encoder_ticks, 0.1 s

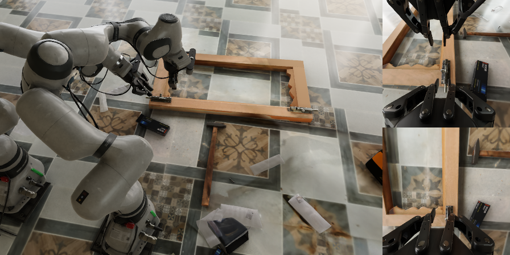R joints -105 -59 104 -117 67 116 43, 579 -173 117, 3 0 -100, -98 -22 -3, 38. L joints -128 -74 113 -124 79 153 15, 534 -65 75, 14 -57 -81, -97 -24 0, 30. Camera -235 -535 1073, 53 18 -83, 33 -95 0
849,1379,3230,717,2815,3368,2538,38,588,1201,3338,643,2947,3786,2219,30

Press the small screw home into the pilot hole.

852,1396,3212,718,2783,3338,2540,40,623,1224,3312,608,2924,3771,2233,30
